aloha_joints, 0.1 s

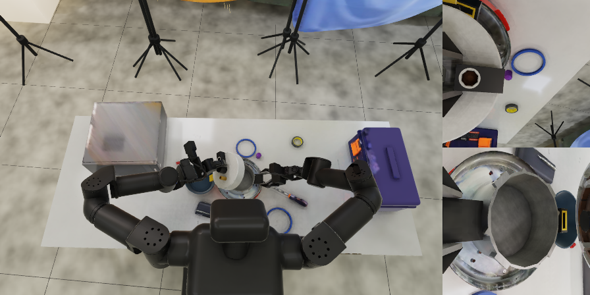R joints -88 -52 142 -94 -51 -17 21, 351 -162 104, 3 70 -71, 100 -4 0, 52. L joints -74 63 -105 -131 147 -10 27, 374 50 240, 36 -63 -69, 22 -66 72, 34. Camera -19 35 1404, 38 1 -92, 3 -100 0
[-1.299, 1.103, -1.836, -2.289, 2.566, -0.178, 0.477, 0.32, -1.536, -0.916, 2.477, -1.637, -0.887, -0.288, 0.360, 0.49]

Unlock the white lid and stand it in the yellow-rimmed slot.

[-1.277, 1.193, -1.834, -2.221, 2.578, -0.027, 0.243, 0.00, -1.536, -0.916, 2.477, -1.637, -0.887, -0.288, 0.360, 0.10]
